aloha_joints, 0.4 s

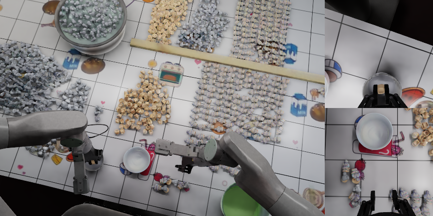R joints 41 48 -67 -115 7 50 55, 291 -77 82, -2 40 -92, 100 3 -1, 34. L joints -92 59 130 -117 12 -12 -58, 232 221 37, -19 -7 -98, -33 94 0, 14. Camera 137 -48 1104, 30 6 -95, 21 -98 0
[-1.606, 1.032, 2.268, -2.036, 0.212, -0.203, -1.006, 0.19, 0.713, 0.834, -1.174, -2.006, 0.120, 0.866, 0.952, 0.48]

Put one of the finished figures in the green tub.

[-1.556, 1.038, 2.225, -2.024, 0.229, -0.207, -1.020, 0.45, 0.826, 0.715, -1.399, -2.039, -0.057, 0.860, 1.057, 0.47]
